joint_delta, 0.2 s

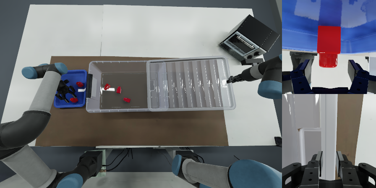R joints -209 -67 78 -103 -94 -31, 633 -623 241, 0 -7 -100, 3 -100 7, 20. L joints -169 -33 56 -47 -111 -10, 529 560 61, -77 -51 -39, 56 -83 -1, 55. Camera 434 7 863, 17 -2 -99, 0 -100 2

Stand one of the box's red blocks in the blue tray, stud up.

R500500500500500500481 L500488495515500500501
